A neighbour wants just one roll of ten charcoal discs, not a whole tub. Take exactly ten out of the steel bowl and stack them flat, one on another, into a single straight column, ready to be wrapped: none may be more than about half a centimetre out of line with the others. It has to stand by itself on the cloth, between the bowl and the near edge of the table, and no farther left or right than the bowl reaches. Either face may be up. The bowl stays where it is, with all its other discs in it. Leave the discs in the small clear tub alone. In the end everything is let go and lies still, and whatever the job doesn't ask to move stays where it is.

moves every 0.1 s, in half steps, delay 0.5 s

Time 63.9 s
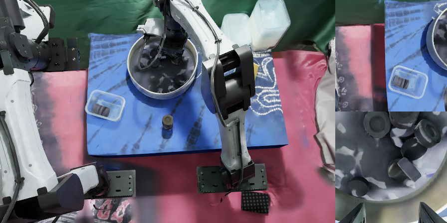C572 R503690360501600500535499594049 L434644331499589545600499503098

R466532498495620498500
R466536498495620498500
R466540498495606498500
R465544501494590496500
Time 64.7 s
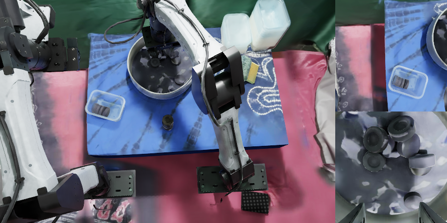C572 R493691359501600499599499510049 L434644331499589545600499503098

R491526504
R493526503
R495524502
R497516503
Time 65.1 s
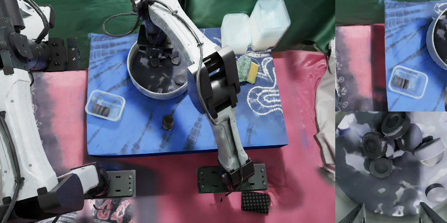C572 R490692359500600498599500485049 L434644331499589545600499503098

R499506503
hold
R502498504
R502498504
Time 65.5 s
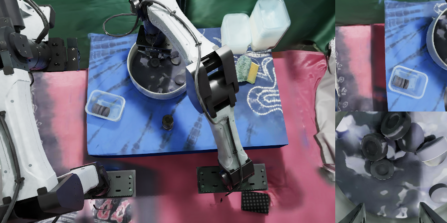C572 R489695359501600497599499483049 L434644331499589545600499503098

hold
hold
hold
hold
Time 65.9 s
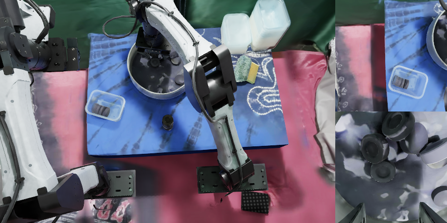C572 R489696359502600497599498484049 L434644331499589545600499503098

R494524505
R487550510498498501500
R490572507
R496584495491500495500
R502564486489500494500
R505538482489500496500
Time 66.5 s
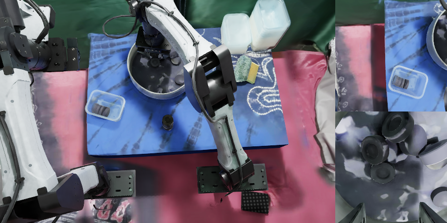C572 R489696360501600499599499484049 L434644331499589545600499503098

R506518484493500499500
R506512484
R506510484495500498500
R506508484
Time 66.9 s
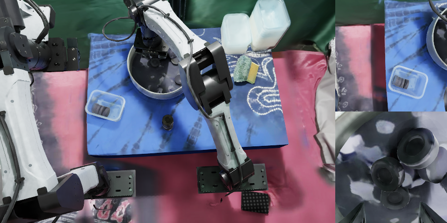C572 R486706363501600499599499484049 L434644331499589545600499503098

R504502489
R501498493
R498506496
R498518496
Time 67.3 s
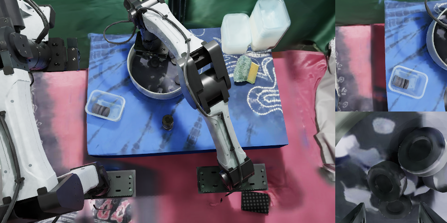C572 R486708363501600498599498484049 L434644331499589545600499503098

R499516498
R499508498
R497500499501500502475
R497500499501500502475
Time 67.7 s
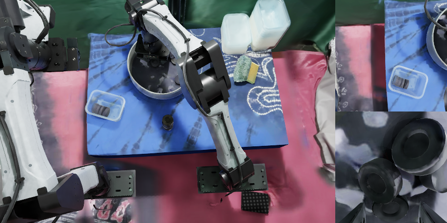C572 R487710361502600497599497484049 L434644331499589545600499503098

R501500497500500500488
R505498498499500498495
R505498498499500498495
R504498498499500498495
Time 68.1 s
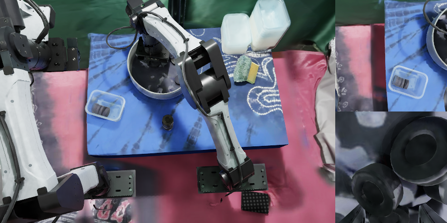C572 R487712361501600497599498484036 L434644331499589545600499503098

R500466504503500503505
R493434514510500507500
R494410507511496506500
R490390507515490509500
R500390462511472506500
R510402421506456504500
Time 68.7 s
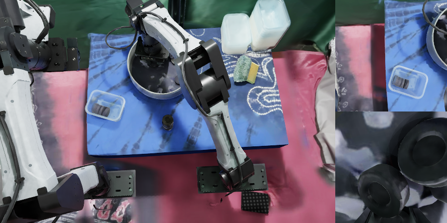C572 R486712361501600497599498484030 L434644331499589545600499503098

R521426378503438501500
R526448360500426500500
R527468356501422502500
R525478357504420505500
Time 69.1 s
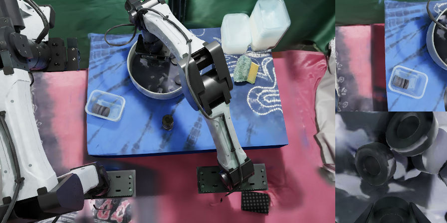C572 R488702358502600496599498487030 L434644331499589545600499503098

R522492369504430505500
R519502382504440505500
R512508420503460503500
R508510450503476501500
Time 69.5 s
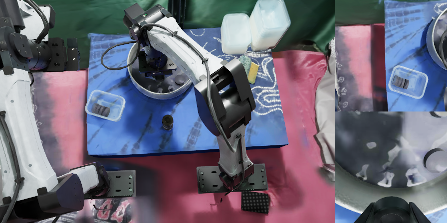C572 R493693333504600495598497519030 L434644331499589545600499503098

R499504483503488503500
R497498497503492503500
R494494505503494503500
R494492505503494503500
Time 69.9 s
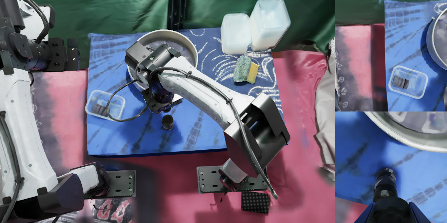C572 R498694311504600496587499549030 L434644331499589545600499503098

R494492505503496503500
R494492505503496503500
R494492505503496503500
R494492505
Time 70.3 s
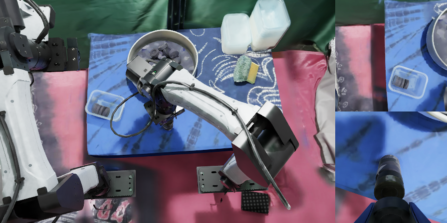C572 R499695308504600496585499552030 L434644331499589545600499503098

R495494504
R495494504
R495494504
R495494504
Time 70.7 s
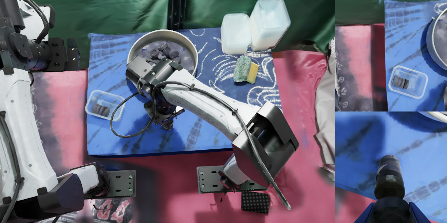C572 R498695308504600496584499553030 L434644331499589545600499503098

R495496504
R497496503
hold
hold
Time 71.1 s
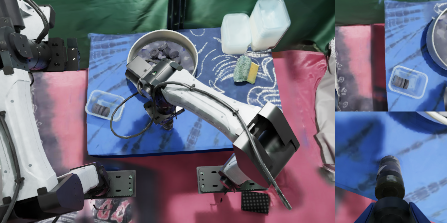C572 R498695308504600497584499554030 L434644331499589545600499503098

hold
hold
hold
R501514497
R501528497
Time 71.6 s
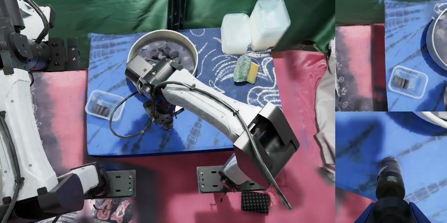C572 R498694309503600498584499554030 L434644331499589545600499503098

R506536493
R515544484495500494500
R517536484495500494500
R517528484495500494500
R515522484495500494500
R514518487495500494500
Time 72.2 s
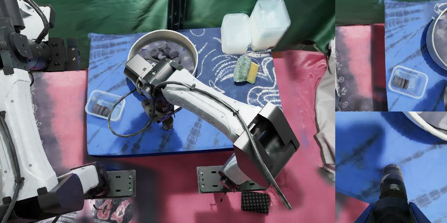C572 R496695310500600500584500554030 L434644331499589545600499503098

R514518487495502494500
R514518487495502494500
R511514491496502495500
R506508495
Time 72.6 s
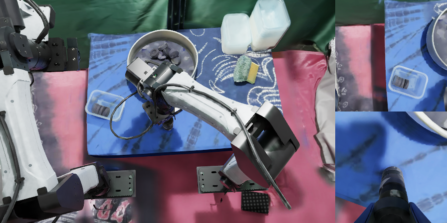C572 R496698310500600500584500554030 L434644331499589545600499503098

R503506497497500499525
R503504497497500499525
R502502499499500498513
R502502499
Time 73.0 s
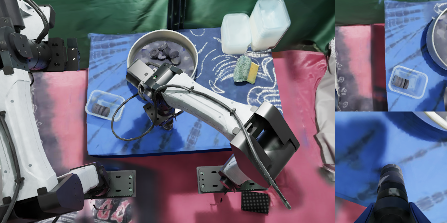C572 R498699309502600499584499555030 L434644331499589545600499503098

hold
hold
R494476505501500502500
R487450510504500505500
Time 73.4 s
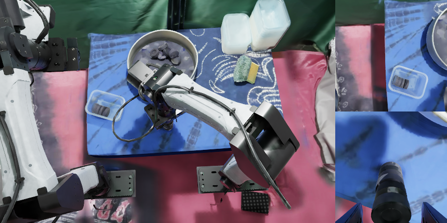C572 R498699308502600498584499555054 L434644331499589545600499503098

R494432549503488501500
R502426587501474497500
R523456628492450486492
R539486647483432477492
R541514644479426479495
R539528629480428485500
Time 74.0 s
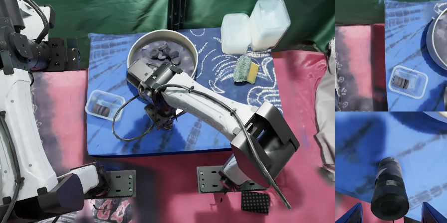C572 R498695309504600497583498555054 L434644331499589545600499503098

R530524594485446491500
R522516567492462497500
R511504539498476501500
R507496525501486502500
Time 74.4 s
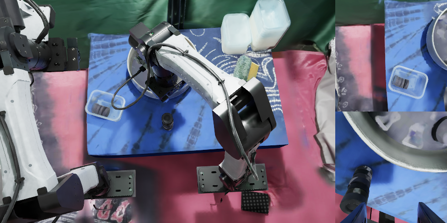C572 R503691329516598489569497573047 L434644331499589545600499503098

R504494518501494502500
R504494518
R505494515
R505496515
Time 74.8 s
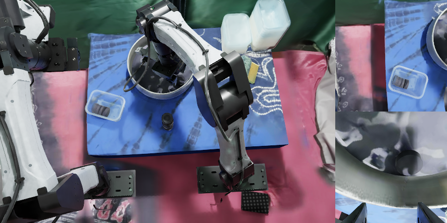C572 R506696340523596486551501586046 L434644331499589545600499503098

R505496511
R502498505
hold
hold
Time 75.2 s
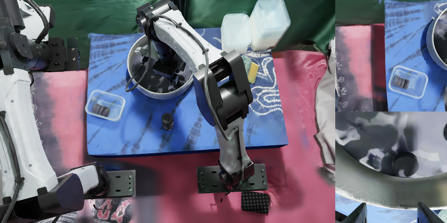C572 R506696341522597487549501587046 L434644331499589545600499503098

hold
R505524506
R509550511
R513572509
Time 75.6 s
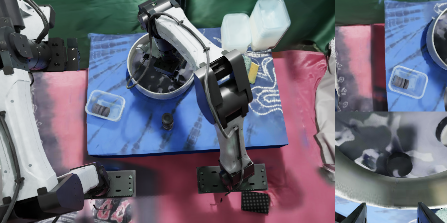C572 R507695342522597487549501587046 L434644331499589545600499503098

R516584497495500494500
R513560490493498494500
R509532487494498496500
R506512489
R505510491
R505510491
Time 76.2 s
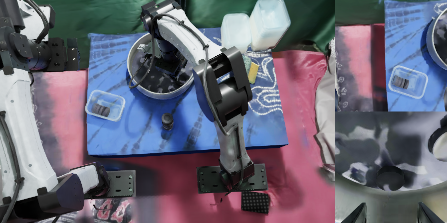C572 R508704346521597489550499587046 L434644331499589545600499503098

R505510491
R503506492
R502502495
R501512497
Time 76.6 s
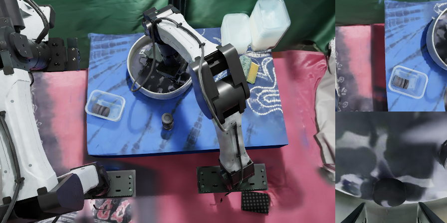C572 R508706345522597487549500587046 L434644331499589545600499503098

R500522500
R500518500
R501514497
R501510497499500498478
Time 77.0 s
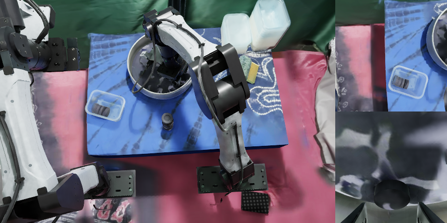C572 R509708344523596486549501587046 L434644331499589545600499503098

R501506497499500498478
R500504500500500500490
R499504498500500500494
R499504498499500498494
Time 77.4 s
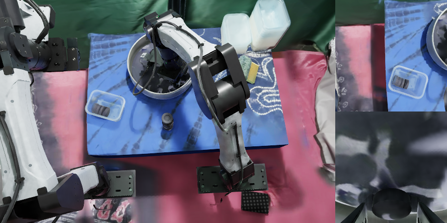C572 R509711344522597487549500587046 L434644331499589545600499503098

R499504498499500498494
R494474507505500502504
R490446516509500505500
R489416514511498506500
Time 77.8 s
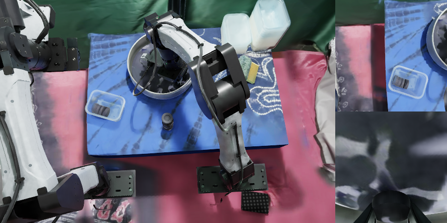C572 R509711344522597487549500587031 L434644331499589545600499503098

R485394511512494508500
R478374477510482507500
R471362445510474507500
R457390401509464505500
R444422372507458506500
R451468355502464504500
R460498360501472502500
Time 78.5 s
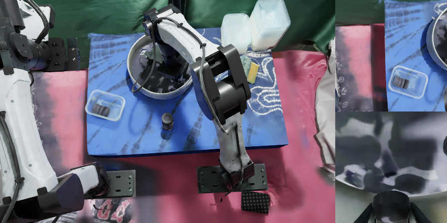C572 R510701342524596485548502588031 L434644331499589545600499503098

R471508399502486504500
R476506432502496505500
R484496465503504507500
R489490481503506507500
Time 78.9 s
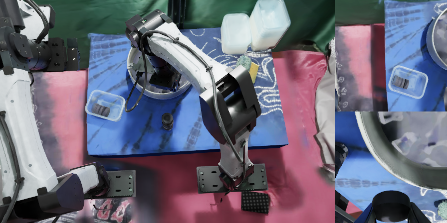C572 R503689323526596492526501597031 L434644331499589545600499503098

R491484489503504507500
R491482491503504507500
R491484491503502507500
R491484491503502507500
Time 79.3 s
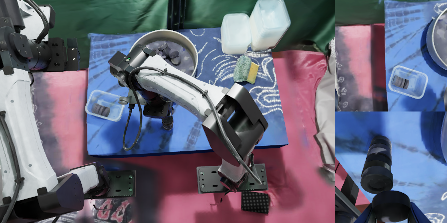C572 R500692311529595494518501598031 L434644331499589545600499503098

R492486493502502505500
R495492494
R497496497
hold
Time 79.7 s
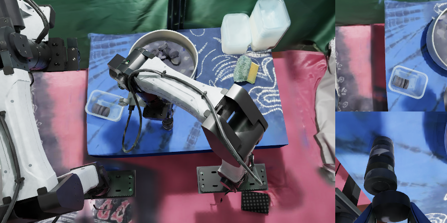C572 R500692310529596494519500598031 L434644331499589545600499503098

hold
hold
hold
hold
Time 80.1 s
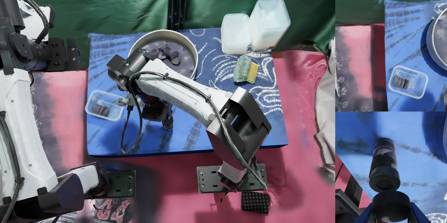C572 R499691309527596495520499598031 L434644331499589545600499503098

R502512495
R504524489
R509532487
R511534486
R509524491
R506514495
R505508496
R505508496
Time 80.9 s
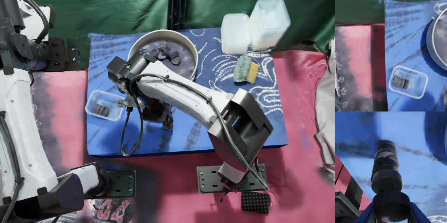C572 R499693308526597496520499598031 L434644331499589545600499503098

R505508498
R505508498
R504506498
R502504499
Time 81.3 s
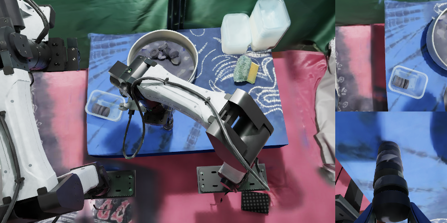C572 R500695308526596496520499598031 L434644331499589545600499503098

R502504499498500501524
R502504499498500501524
R502502499500500500514
hold
hold
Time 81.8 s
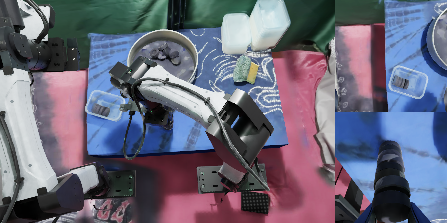C572 R500695307526596495520499598031 L434644331499589545600499503098

hold
R494476507502500504500
R488452512504500505500
R478440552505490511500
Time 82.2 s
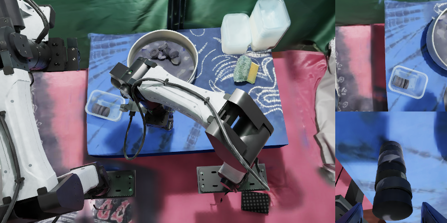C572 R500696307526596495520500598054 L434644331499589545600499503098

R469438591507482516500
R473458629506466519495
R478486649503450516495
R479506657505436515492
R474514659508426518495
R471516658510422517495
R467518660512422517500
